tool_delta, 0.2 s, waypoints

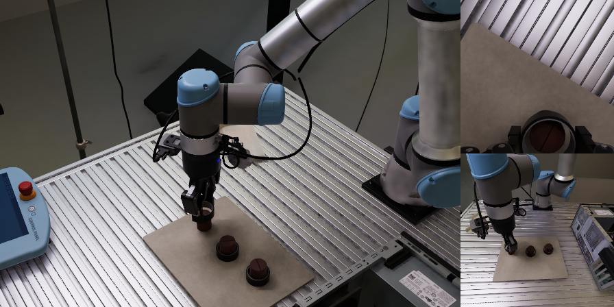R -60 830 869, 0 100 0, 39 0 92, 47. Camera 891, 0 62 79, 100 0 0

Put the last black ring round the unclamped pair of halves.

R500500530500500500460
